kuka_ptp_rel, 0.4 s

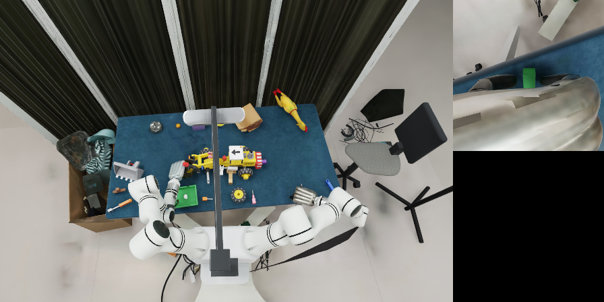R joints 20 -82 -34 -38 -114 96 -17, 233 -393 13, 17 -6 -98, 34 94 0, 31, tips -6 89 124, -20 117 149, -18 82 83, -33 77 73, -53 77 67. L joints -62 -108 28 -84 26 95 -20, 412 150 51, 26 -74 -63, 97 20 16, 8, tips -6 98 128, 14 107 155, 19 77 104, 39 77 99, 54 76 80. Camera -154 7 1356, 45 -3 -89, -6 -100 0

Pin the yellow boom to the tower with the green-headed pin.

R: PTP_REL {A1 -1.10, A2 -2.12, A3 0.09, A4 3.93, A5 0.30, A6 0.55, A7 1.48}
R: GRIP(37.1)
L: GRIP(0.0)
